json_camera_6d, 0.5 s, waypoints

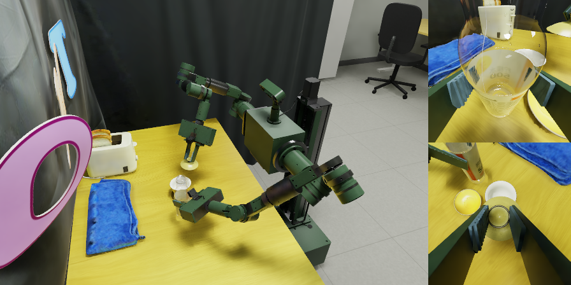R -105 66 1262, -27 96 11, -85 -29 44, 28. L -123 218 1139, -69 -3 72, 66 -42 62, 64. Base. Head 0 32. Camera 922, 0 -83 -56
{"right": {"position": [-0.105, 0.066, 1.262], "rotation": [-0.453, -0.032, -0.891, -0.848, -0.293, 0.442], "gripper": 0.028}, "left": {"position": [-0.123, 0.218, 1.139], "rotation": [-0.286, -0.905, -0.314, 0.665, -0.424, 0.615], "gripper": 0.064}, "base": [0.000, 0.000, 0.000], "head": [0.000, 0.561]}

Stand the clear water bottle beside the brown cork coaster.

{"right": {"position": [-0.105, 0.066, 1.262], "rotation": [-0.453, -0.032, -0.891, -0.848, -0.293, 0.442], "gripper": 0.017}, "left": {"position": [-0.123, 0.229, 1.147], "rotation": [-0.285, -0.904, -0.319, 0.665, -0.426, 0.613], "gripper": 0.054}, "base": [0.000, 0.000, 0.000], "head": [0.000, 0.560]}
